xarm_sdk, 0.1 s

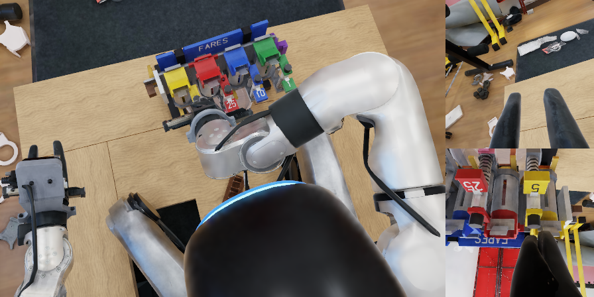R 320 -7 401, 69 -3 -73, 4 100 -1, 0. L 329 244 425, 96 -10 -26, -20 -90 -40, 21. Camera 118 34 942, 21 -9 -97, -38 -92 0
right.set_servo_cartesian([320.1, -7.2, 401.2, -179.5, 43.4, 178.0])
right.set_gripper_position(0)
left.set_servo_cartesian([329.1, 244.3, 425.4, -123.6, -61.7, -65.6])
left.set_gripper_position(205)

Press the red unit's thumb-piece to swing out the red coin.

right.set_servo_cartesian([307.7, -22.3, 399.6, -178.3, 36.6, 181.7])
left.set_servo_cartesian([329.0, 244.3, 425.5, -123.7, -61.8, -65.5])
left.set_gripper_position(210)
